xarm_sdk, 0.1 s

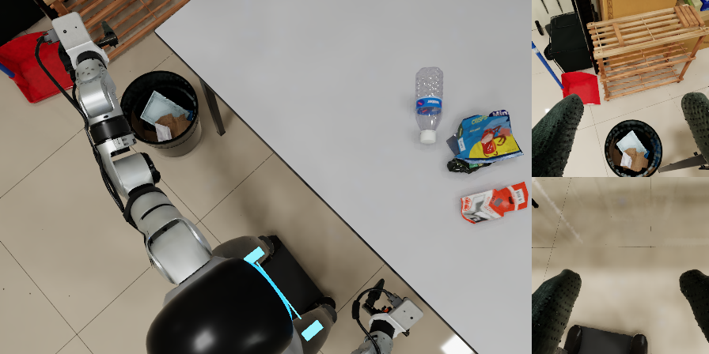R 275 -185 -124, 75 21 -63, 14 -98 -16, 74. L 97 632 140, 21 85 -49, 97 -26 -2, 73. Camera 75 42 956, 14 16 -98, 77 -64 0
right.set_servo_cartesian([274.8, -185.2, -123.7, -165.4, -49.7, -3.1])
right.set_gripper_position(850)
left.set_servo_cartesian([97.1, 632.5, 139.6, -177.1, -60.7, 72.6])
left.set_gripper_position(834)

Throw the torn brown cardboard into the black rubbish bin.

right.set_servo_cartesian([274.9, -185.3, -123.6, -165.4, -49.7, -3.1])
left.set_servo_cartesian([93.0, 608.3, 128.4, -179.6, -53.8, 74.7])
left.set_gripper_position(848)
